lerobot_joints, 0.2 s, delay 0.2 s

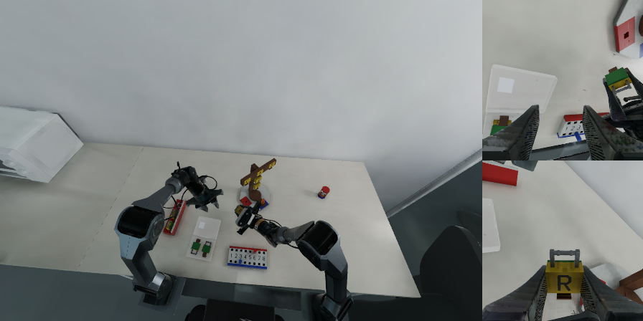R joints 45 120 -43 -2 -44 -25, 331 42 68, 61 67 -43, 79 -47 39, 33. L joints -2 107 -69 -27 65 -10, 308 167 124, -10 -37 -92, 27 -90 33, 49. Camera -56 18 917, 63 4 -78, 10 -100 2
{"right_j1.pos": 45.4, "right_j2.pos": 119.8, "right_j3.pos": -43.1, "right_j4.pos": -1.7, "right_j5.pos": -44.4, "right_j6.pos": -25.2, "right_grip.pos": 34, "left_j1.pos": -2.5, "left_j2.pos": 106.7, "left_j3.pos": -68.9, "left_j4.pos": -27.4, "left_j5.pos": 64.8, "left_j6.pos": -10.1, "left_grip.pos": 49}

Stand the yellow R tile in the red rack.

{"right_j1.pos": 45.4, "right_j2.pos": 119.8, "right_j3.pos": -43.1, "right_j4.pos": -1.7, "right_j5.pos": -44.4, "right_j6.pos": -25.2, "right_grip.pos": 23, "left_j1.pos": -5.7, "left_j2.pos": 106.8, "left_j3.pos": -67.2, "left_j4.pos": -44.2, "left_j5.pos": 57.7, "left_j6.pos": -33.9, "left_grip.pos": 50}
